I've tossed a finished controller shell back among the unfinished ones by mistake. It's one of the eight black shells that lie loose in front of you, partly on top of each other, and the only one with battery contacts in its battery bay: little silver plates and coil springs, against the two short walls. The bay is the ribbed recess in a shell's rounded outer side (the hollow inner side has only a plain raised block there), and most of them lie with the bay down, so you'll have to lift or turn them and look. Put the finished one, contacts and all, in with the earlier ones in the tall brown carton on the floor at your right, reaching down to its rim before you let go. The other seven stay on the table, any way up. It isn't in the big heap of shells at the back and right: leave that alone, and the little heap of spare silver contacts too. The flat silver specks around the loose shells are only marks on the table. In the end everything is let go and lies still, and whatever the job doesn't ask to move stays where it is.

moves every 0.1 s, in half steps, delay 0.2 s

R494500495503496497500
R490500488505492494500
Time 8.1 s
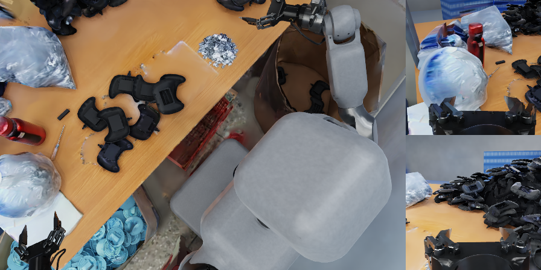C580 R535736394411528535537501593088e623753287 L385736230467559574590497543088e480695116

R478500471515484487500
R467500459522476482500e543460518
R458498451524470476500e549448529
R457502449527468473500
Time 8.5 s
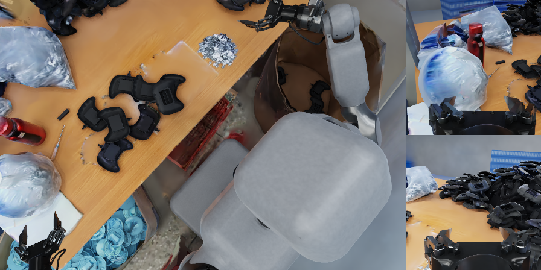C580 R532735391410531531529492595088e625750289 L385736230467559574590497543088e480695116

R454500444529466475500
R454502444527468473500
R454502444527468473500
R454502441529466475500
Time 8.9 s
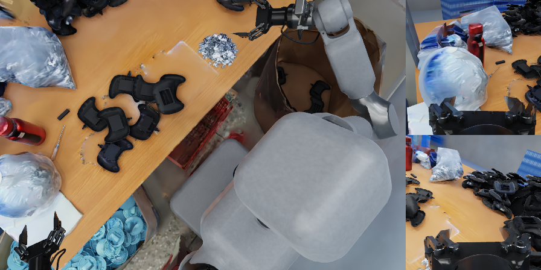C580 R523735381411542518505469595088e633741297 L385736230467559574590497543088e480695116

R455506442529466475500
R455508442529466475500e518434560
R455508442527466473500e514428565
R457512444527468473500
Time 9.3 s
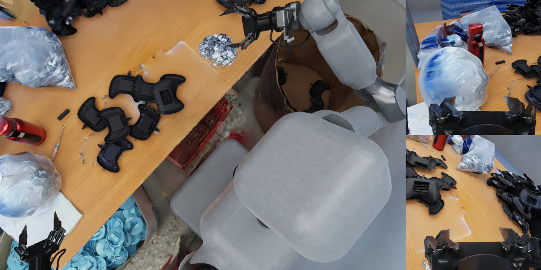C580 R514735370417555508476452585088e636731307 L385736230467559574590497543088e480695116

R457512444529466475500
R454512444529466475500
R455512445529466475500
R458514445529466475500
